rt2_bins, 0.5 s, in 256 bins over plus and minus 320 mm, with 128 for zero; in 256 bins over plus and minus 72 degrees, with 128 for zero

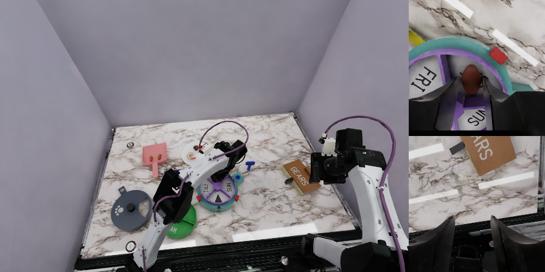R 218 -371 208, 42 -8 -91, -17 -98 1, 48. L 346 -3 77, 40 29 -87, 60 -80 1, 32. Camera -100 73 882, 65 -4 -76, -9 -100 -2

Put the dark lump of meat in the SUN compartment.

0 128 128 128 128 128 128 136 129 128 140 128 128 127 177
